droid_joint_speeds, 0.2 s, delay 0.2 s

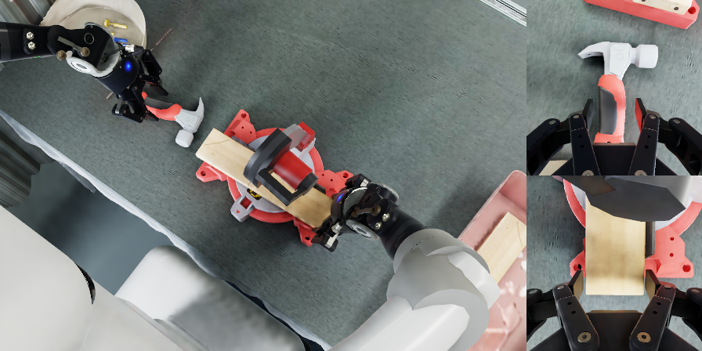R joints -87 -17 144 -74 20 -23 7, 404 -141 58, 0 29 -96, 100 5 2, 70. L joints -60 45 -102 -67 -39 -35 -14, 410 257 37, 12 -41 -91, -96 -29 1, 55. Camera 138 -179 1102, 24 16 -96, 56 -83 0

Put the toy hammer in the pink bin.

[0.00, 0.00, 0.00, 0.00, 0.00, 0.00, 0.00, 0.22, 0.03, -0.07, -0.04, 0.09, -0.01, 0.02, 0.07, 0.38]
